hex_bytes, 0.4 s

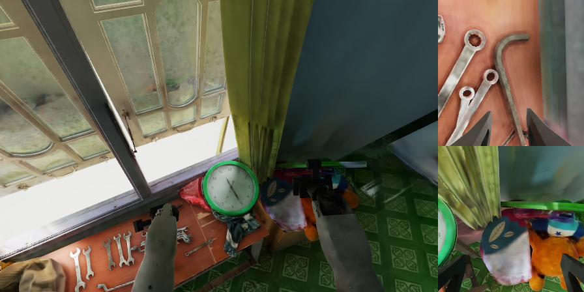R 337 719 449, 7 60 80, 99 -14 2, 89. L -272 928 374, -42 86 28, -32 -43 84, 32. Base. Camera 1002, 0 76 65, 100 0 0

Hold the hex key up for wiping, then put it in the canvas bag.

8008008008008008000337848038608D47CE76DA5D800800800
